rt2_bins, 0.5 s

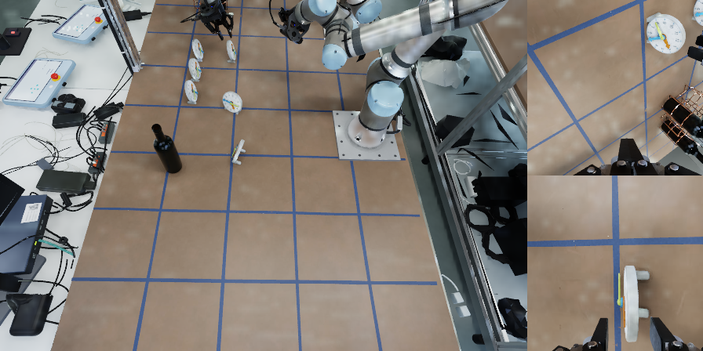R 605 -78 117, -32 4 -95, 95 0 -32, 40. L 351 5 244, 31 -64 -70, 85 -13 51, 0. Camera 449 1126 1008, -3 -48 -88, -100 -2 4

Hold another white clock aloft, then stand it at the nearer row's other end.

0 128 128 128 128 128 128 139 128 128 128 128 128 128 255
